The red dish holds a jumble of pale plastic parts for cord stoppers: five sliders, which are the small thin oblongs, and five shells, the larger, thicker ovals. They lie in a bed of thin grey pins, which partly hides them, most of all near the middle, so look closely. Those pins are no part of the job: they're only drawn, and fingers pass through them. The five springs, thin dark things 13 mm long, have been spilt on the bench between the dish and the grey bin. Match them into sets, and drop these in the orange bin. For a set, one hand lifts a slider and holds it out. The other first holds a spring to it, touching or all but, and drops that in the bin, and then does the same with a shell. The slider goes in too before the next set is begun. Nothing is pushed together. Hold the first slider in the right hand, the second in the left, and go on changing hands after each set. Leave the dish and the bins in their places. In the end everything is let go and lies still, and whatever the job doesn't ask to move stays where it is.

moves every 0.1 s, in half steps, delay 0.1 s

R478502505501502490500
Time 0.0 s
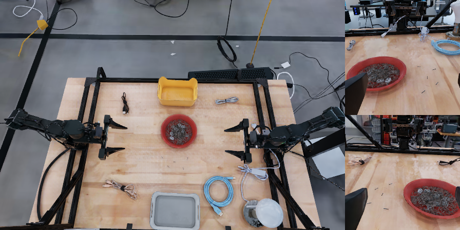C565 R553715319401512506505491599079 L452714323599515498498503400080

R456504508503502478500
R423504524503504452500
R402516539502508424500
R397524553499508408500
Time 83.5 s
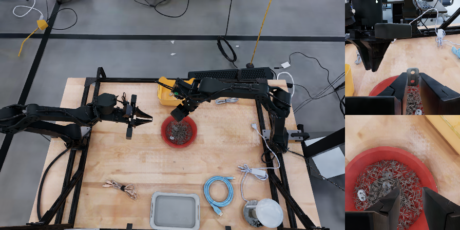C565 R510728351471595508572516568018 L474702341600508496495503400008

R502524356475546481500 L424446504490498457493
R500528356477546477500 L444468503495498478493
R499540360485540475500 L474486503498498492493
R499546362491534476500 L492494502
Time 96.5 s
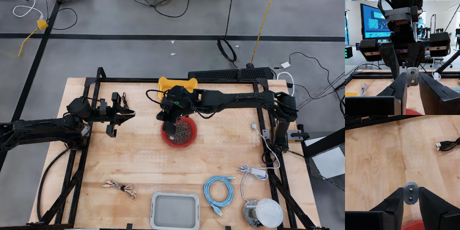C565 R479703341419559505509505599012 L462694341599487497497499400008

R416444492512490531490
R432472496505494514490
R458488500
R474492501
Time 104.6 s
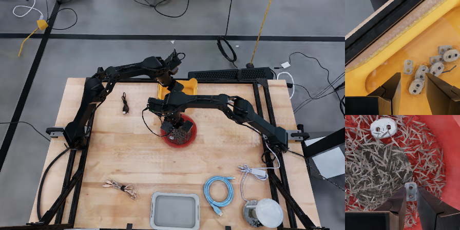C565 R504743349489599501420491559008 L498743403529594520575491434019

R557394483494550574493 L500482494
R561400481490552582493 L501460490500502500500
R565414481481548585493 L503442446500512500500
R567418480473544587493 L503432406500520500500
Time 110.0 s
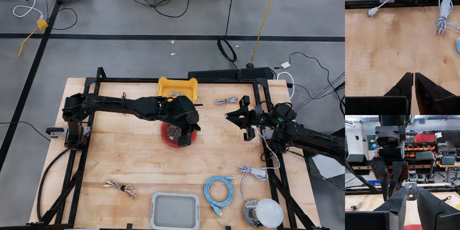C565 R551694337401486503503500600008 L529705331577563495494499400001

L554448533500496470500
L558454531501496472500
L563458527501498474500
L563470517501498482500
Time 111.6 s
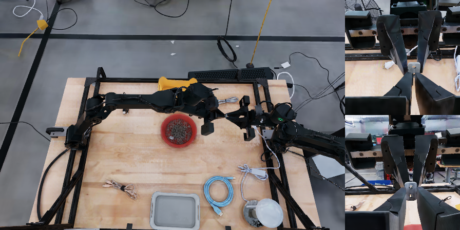C565 R551694337401486503503500600008 L549695338589546497497500400001

L446510529500494504500
L436514545499490520500
L431516554497486526500
L435524557497484524500
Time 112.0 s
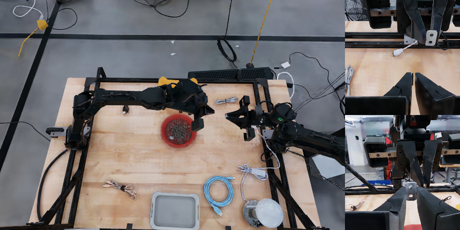C565 R551694337401486503503500600008 L537697346585553502503499400001

L439526561497484522500
L441528561497484522500
L443530561495482524500
L445530561495482526500
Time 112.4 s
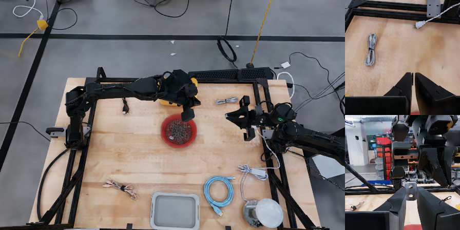C565 R551694337401486503503500600008 L524703360573567511516499401001

L445532563495480526500
L447532561495480526500
L449538561493482526500
L449540559493482526500
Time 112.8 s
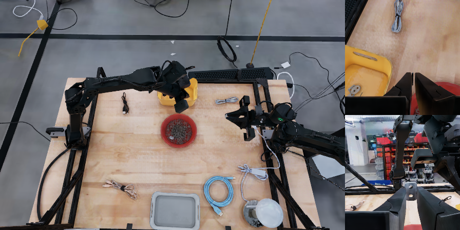C565 R551694337401486503503500600008 L513710373558580517530499404001

L451542559493482524500
L453546560491480524500
L455550558491482522500
L457554556493482522500
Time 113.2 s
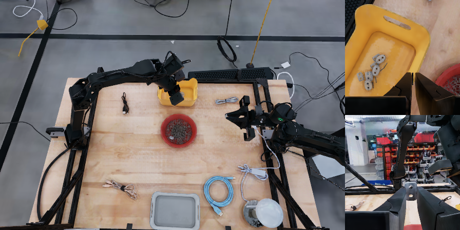C565 R551694337401486503503500600008 L504718383544588518541499409001

L461560550493484518500
L465566548493484516500
L472572539493488512500
L478576535496490508500
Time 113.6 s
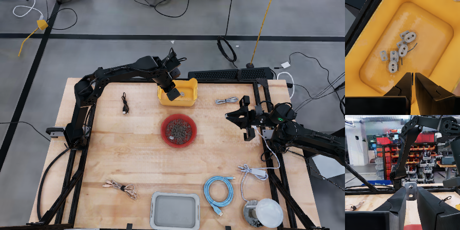C565 R551694337401486503503500600008 L497731393532593518550500413001

L489568519498494504500
L495556510
L498530504
L498508502
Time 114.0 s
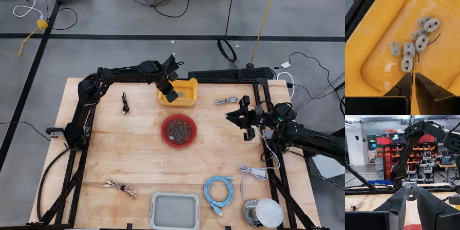C565 R551694337401486503503500600008 L495743396530594518553500415001

hold
hold
hold
hold
L502480496502500500530
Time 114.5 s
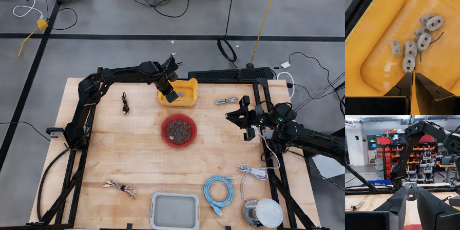C565 R551694337401486503503500600008 L495742396530594518553500415005

L500462494500502500530
L504438458498502498520
L504424426496504498500
L508448386488494497500
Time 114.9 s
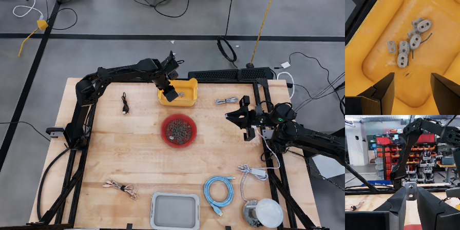C565 R551694337401486503503500600008 L496731388531594517551499414030

L507472370480484497500
L505506362474472509500
L505522364471470518500
L505540370474468529500
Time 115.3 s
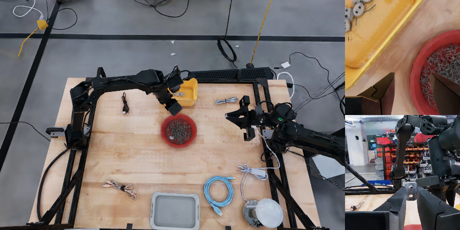C565 R551694337401486503503500600008 L497730362524597507565489424030

L505552372478470533500
L504570392486478531500
L503586406493488528500
L501574446497498516500
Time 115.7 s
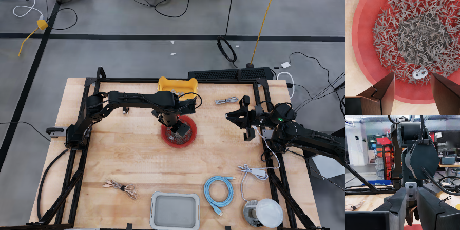C565 R551694337401486503503500600008 L498745338502600499577498436030

L499556476498500506500
L500526496
L500510498
hold
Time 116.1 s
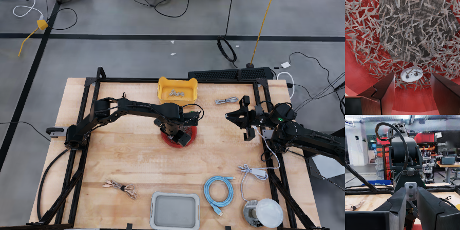C565 R551694337401486503503500600008 L498750337500600499577499436030

hold
hold
L500506498
L498514496
L498518498
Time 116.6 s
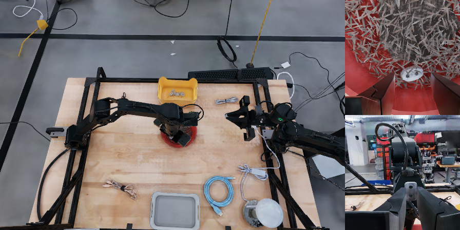C565 R551694337401486503503500600008 L498751336501600499577499436030

L498516500
L500514502
L498512502
L498508500500500500470
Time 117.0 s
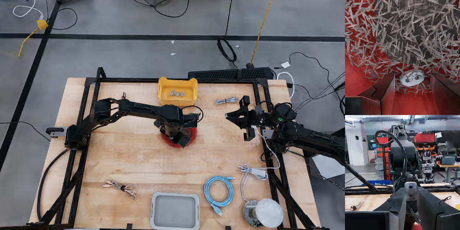C565 R551694337401486503503500600008 L498753336501600499577499436030

L498504500500500500470
L498504500500500502482
L498504500500500502482
L500504500500500502482
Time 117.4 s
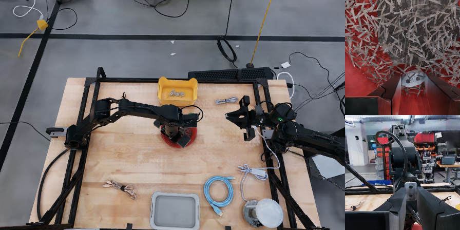C565 R551694337401486503503500600008 L498753337501600499577499436019

L502482500500504498490
L504458500500506492490
L522416501503520474490
L540384504504532458490
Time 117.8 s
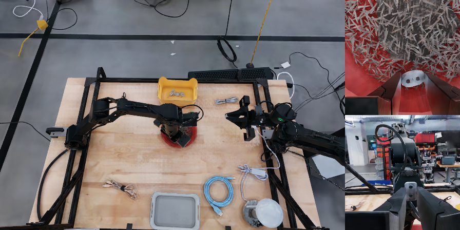C565 R551694337401486503503500600008 L499746337507600499573494432019

L556374505511542445490
L566376503515546437490
L574384504522548433490
L578386506528548433490
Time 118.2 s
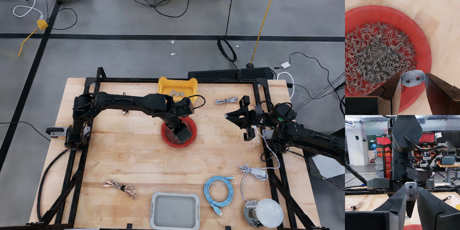C565 R551694337401486503503500600008 L515719337552585499536477410019

L584392506534544434490
L590394505538540434490
L604404504537532440490
L612410502535528446490
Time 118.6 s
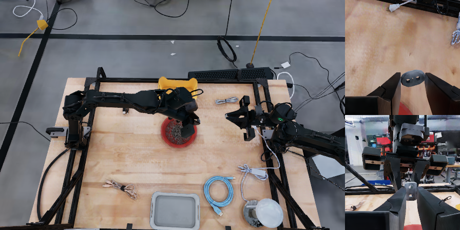C565 R551694337401486503503500600008 L532702338581559498505490401019

L600442501522516461490
L584466498511508475490
L552486499502502494490
L528496499500500506490
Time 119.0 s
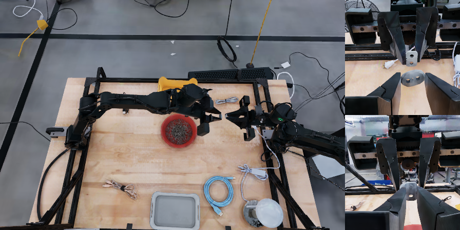C565 R551694337401486503503500600008 L550695338590544496496500400019

L508496500500500506490
L502496500
hold
hold
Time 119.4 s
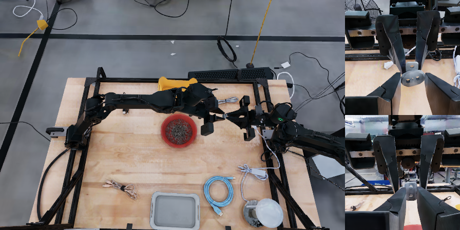C565 R551694337401486504504500600008 L550695338589546497496500400019

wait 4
L481502509500498496490
L461502516500496492490
L427518550499488512490
L404528577496480530490
L397538599496474540490
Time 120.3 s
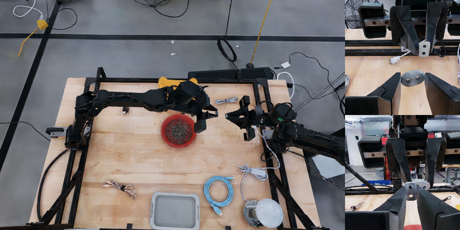C565 R551694337401486504504500600008 L535698350583555504506499400019

L400548605494472540490
L404552607492470542490
L406558611490468544490
L412564610488466543490
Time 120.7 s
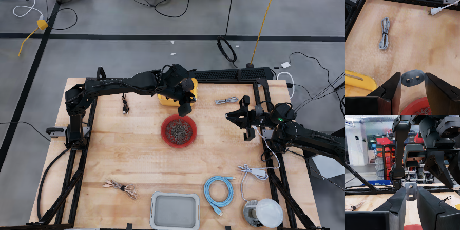C565 R551694337401486504504500600008 L516708371562577516527498404019

L416570606488468543490
L422584602486468539490
L427592600486470535490
L442606583489476525490
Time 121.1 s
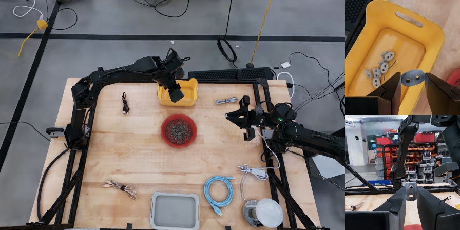C565 R551694337401486504504500600008 L500725392536591519548500412019

L454614568491480518490
L474596537495488510490
L489570517498494504490
L498532502
